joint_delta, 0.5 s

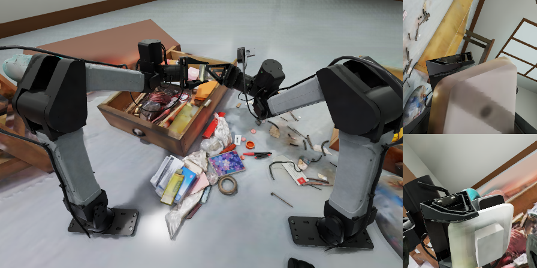R joints 25 119 65 68 -41 48, 438 -1 242, 39 90 20, 77 -20 -61, 98. L joints -18 113 78 22 59 -102, 446 29 230, 22 -97 -12, 41 -2 91, 57. Camera -82 -2 555, 61 7 -79, 5 -100 -5

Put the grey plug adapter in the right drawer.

R521526526472511493501 L486499499492521503459
